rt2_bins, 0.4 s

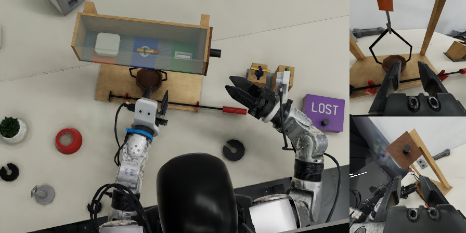R 295 -130 182, 62 77 17, 67 -40 -62, 36. L 342 26 72, 87 -43 -22, -44 -90 2, 32. Camera -5 42 1085, 27 -4 -96, -16 -99 0

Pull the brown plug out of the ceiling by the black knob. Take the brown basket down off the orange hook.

0 139 128 138 155 128 128 141 127 128 128 128 128 128 153
